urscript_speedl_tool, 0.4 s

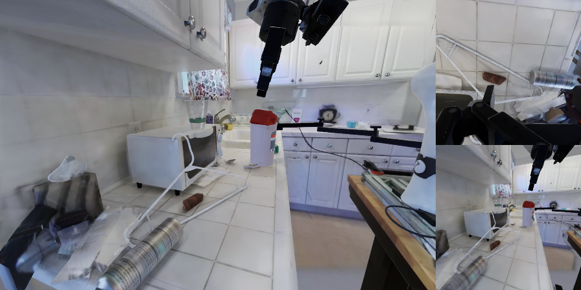R 95 -14 401, -24 97 -7, -21 -12 -97, 88. Camera 309, 0 24 97, 100 2 0

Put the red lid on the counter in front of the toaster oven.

speedl(in_tool([0.009, -0.091, -0.016, -0.06, 0.00, 0.22]), a=5)
rq_move(75)
